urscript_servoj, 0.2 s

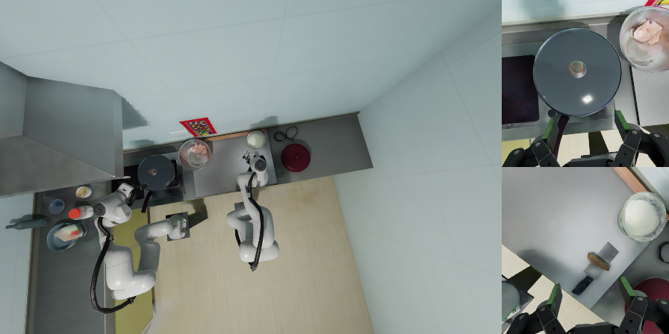R joints 11 -45 -31 -151 -16 122 -56, 371 -462 326, 23 8 -97, 74 -66 13, 88. L joints 6 -62 5 -161 0 125 9, 345 384 382, 44 -1 -90, 2 -100 3, 88. Camera 146 -413 1507, 17 -3 -99, -17 -99 0
servoj([0.1874, -0.7772, -0.5478, -2.6271, -0.2735, 2.1295, -0.9765]) # right
rq_move(0) # right
servoj([0.0980, -1.0827, 0.0917, -2.8138, -0.0032, 2.1866, 0.1611]) # left
rq_move(0) # left

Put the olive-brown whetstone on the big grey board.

servoj([0.2681, -0.6505, -0.6572, -2.5776, -0.3427, 2.1362, -1.2311]) # right
